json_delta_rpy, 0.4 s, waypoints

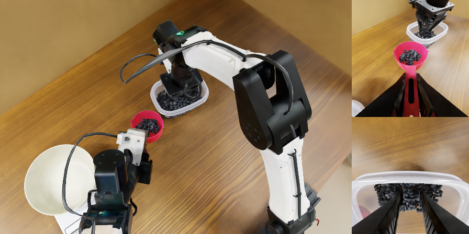R 442 -328 50, 12 -3 -99, -28 -96 0, 28. L 374 -128 84, 48 -67 -56, -81 -58 0, 19. Camera 145 -44 745, 32 -29 -90, -68 -74 0

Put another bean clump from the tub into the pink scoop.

{"right": {"position": {"x": 0.3, "y": 6.9, "z": -23.3}, "rotation": {"roll": 0.7, "pitch": 2.6, "yaw": 0.0}}, "left": {"position": {"x": -0.1, "y": 0.0, "z": -0.1}, "rotation": {"roll": -0.1, "pitch": 0.0, "yaw": 0.0}, "grip": 0.00}}
